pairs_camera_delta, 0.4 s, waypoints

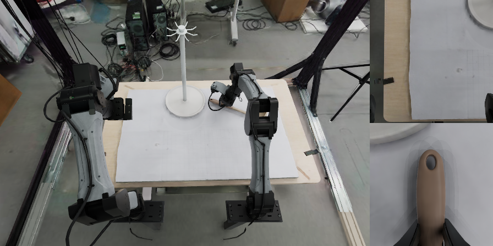R 190 -102 1082, -31 37 87, 44 -76 48, 20. L -235 -38 707, 0 4 100, 100 -3 0, 98. Camera 897, -1 -51 -86

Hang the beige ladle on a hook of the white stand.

R: position x=-23 y=-27 z=-75 rotation rx=+8.7 ry=-4.4 rz=+8.5 grip=-20
